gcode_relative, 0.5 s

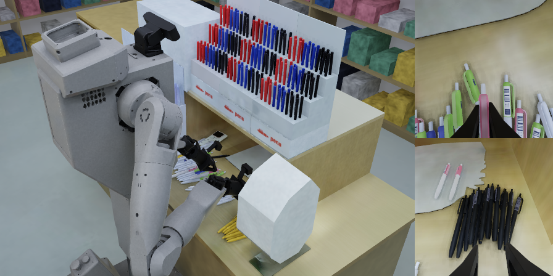R 388 -230 105, 86 -5 -50, -6 -100 0, 27. L 385 15 58, 60 -18 -78, -29 -96 0, 10. Camera -575 -1241 1306, 49 66 -56, 81 -59 0

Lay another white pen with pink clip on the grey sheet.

T1 G91 G1 X0.0 Y0.0 Z0.0 A0.0 B0.0 C0.0 S27.4
T2 G91 G1 X105.0 Y-47.6 Z1.0 A0.6 B1.7 C4.4 S4.3
